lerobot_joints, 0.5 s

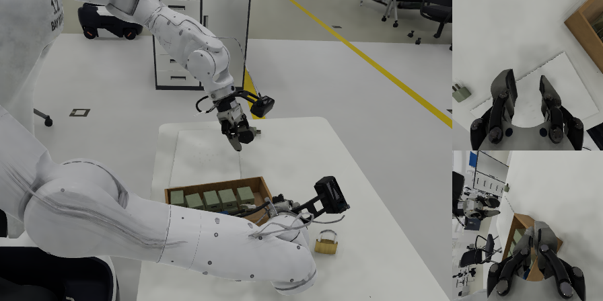R joints -34 -78 75 -32 -19 -39 62, 543 -87 72, 28 88 -39, 38 -48 -79, 0. L joints 12 -47 -1 -86 16 7 -43, 485 169 77, 34 -26 -90, -60 -80 0, 43. Camera 344 -656 612, 10 83 -55, 99 -12 0
{"right_j1.pos": -33.5, "right_j2.pos": -78.2, "right_j3.pos": 75.2, "right_j4.pos": -32.3, "right_j5.pos": -19.4, "right_j6.pos": -39.4, "right_j7.pos": 61.8, "right_grip.pos": 0, "left_j1.pos": 11.6, "left_j2.pos": -47.0, "left_j3.pos": -0.6, "left_j4.pos": -86.2, "left_j5.pos": 16.4, "left_j6.pos": 7.1, "left_j7.pos": -42.5, "left_grip.pos": 35}

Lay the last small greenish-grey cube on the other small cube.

{"right_j1.pos": -33.9, "right_j2.pos": -78.1, "right_j3.pos": 74.9, "right_j4.pos": -32.1, "right_j5.pos": -19.6, "right_j6.pos": -38.8, "right_j7.pos": 62.1, "right_grip.pos": 0, "left_j1.pos": 17.2, "left_j2.pos": -41.6, "left_j3.pos": -10.5, "left_j4.pos": -77.0, "left_j5.pos": 10.7, "left_j6.pos": 15.8, "left_j7.pos": -42.0, "left_grip.pos": 35}
